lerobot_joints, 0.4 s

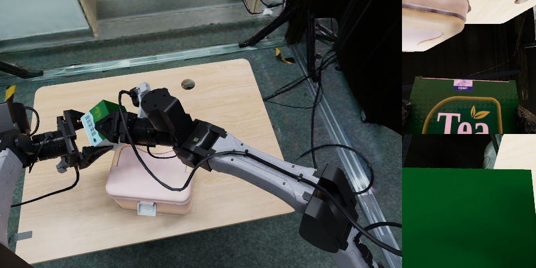R joints 46 130 117 -6 -17 58, 430 201 249, 43 84 -33, 26 -47 -84, 70. L joints 9 109 91 -48 67 -108, 432 224 227, 29 -89 -36, 96 27 10, 77. Camera 72 57 810, 47 -9 -88, -19 -98 0
{"right_j1.pos": 45.7, "right_j2.pos": 130.1, "right_j3.pos": 116.7, "right_j4.pos": -6.4, "right_j5.pos": -16.5, "right_j6.pos": 57.6, "right_grip.pos": 74, "left_j1.pos": 9.5, "left_j2.pos": 109.4, "left_j3.pos": 90.9, "left_j4.pos": -48.5, "left_j5.pos": 67.5, "left_j6.pos": -108.3, "left_grip.pos": 82}

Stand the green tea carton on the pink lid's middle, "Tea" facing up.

{"right_j1.pos": 45.7, "right_j2.pos": 130.1, "right_j3.pos": 116.6, "right_j4.pos": -6.5, "right_j5.pos": -16.4, "right_j6.pos": 57.7, "right_grip.pos": 100, "left_j1.pos": 9.3, "left_j2.pos": 109.4, "left_j3.pos": 91.4, "left_j4.pos": -48.9, "left_j5.pos": 68.1, "left_j6.pos": -107.6, "left_grip.pos": 77}
